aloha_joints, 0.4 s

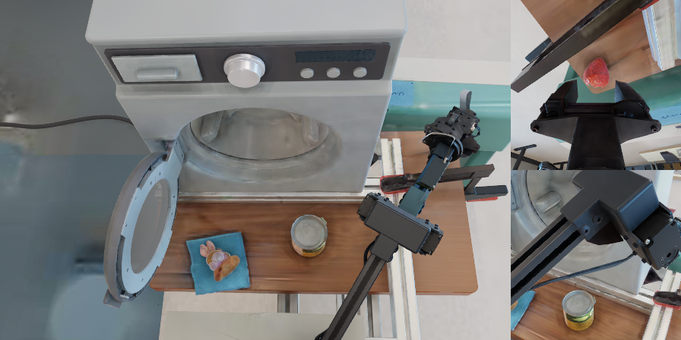R joints -31 60 -39 3 51 -7, 446 -270 67, 26 -15 -96, 45 89 -2, 48. Camera 0 -1 923, 41 10 -91, 5 -99 -9
[-0.544, 1.046, -0.676, 0.044, 0.886, -0.120, 0.99]

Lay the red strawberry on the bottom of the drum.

[-0.539, 1.116, -0.740, 0.043, 0.885, -0.113, 1.00]
